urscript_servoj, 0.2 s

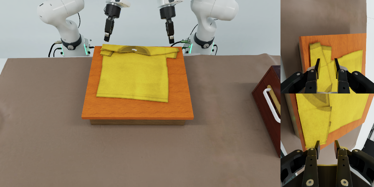R joints 38 -58 48 -166 -10 119 -9, 186 -169 171, 69 -26 -68, 70 0 71, 34. L joints -32 -69 -53 -168 -9 126 -145, 207 159 167, 65 15 -74, 76 -10 65, 34. Camera 1051 -40 870, -59 3 -80, 4 100 1
servoj([0.6665, -1.0111, 0.8338, -2.8909, -0.1754, 2.0726, -0.1605]) # right
rq_move(157) # right
servoj([-0.5671, -1.1995, -0.9285, -2.9279, -0.1607, 2.1975, -2.5281]) # left
rq_move(157) # left

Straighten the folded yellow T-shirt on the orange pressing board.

servoj([0.6886, -1.0286, 0.8113, -2.8590, -0.1696, 2.0192, -0.1844]) # right
rq_move(156) # right
servoj([-0.5761, -1.2099, -0.8983, -2.8904, -0.1538, 2.1377, -2.5146]) # left
rq_move(156) # left
